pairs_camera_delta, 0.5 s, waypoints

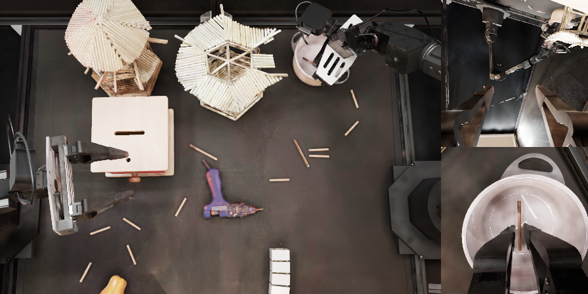R 216 -191 883, -28 -1 96, 55 -82 15, 7. L -153 43 626, 98 -17 13, -20 -91 36, 58. Camera 871, 1 -16 -99

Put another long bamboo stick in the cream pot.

R: position x=-5 y=+12 z=-78 rotation rx=+0.5 ry=+0.0 rz=+1.6 grip=+1 | L: position x=+0 y=+0 z=+0 rotation rx=+0.0 ry=+0.1 rz=+0.0
